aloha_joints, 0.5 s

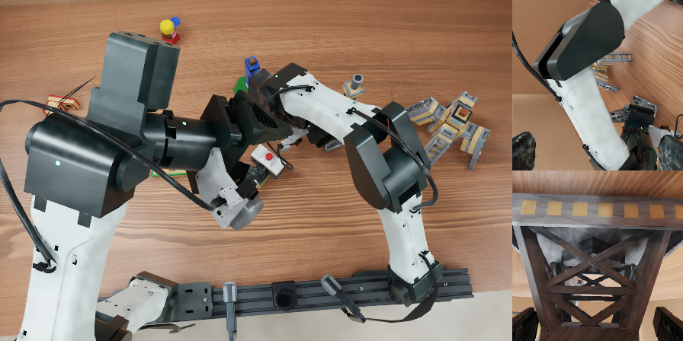R joints 34 129 96 -75 45 -67, 370 -145 60, 20 -69 -70, 95 30 -1, 72. L joints -24 77 109 -87 48 117, 169 30 417, 7 -82 -57, -37 51 -78, 67. Camera -4 50 883, 31 -1 -95, -7 -100 -1
[-0.419, 1.341, 1.908, -1.524, 0.836, 2.035, 0.71, 0.598, 2.254, 1.681, -1.311, 0.777, -1.171, 0.76]

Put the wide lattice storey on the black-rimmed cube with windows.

[-0.419, 1.341, 1.909, -1.524, 0.836, 2.035, 0.71, 0.600, 2.218, 1.657, -1.305, 0.771, -1.170, 0.76]
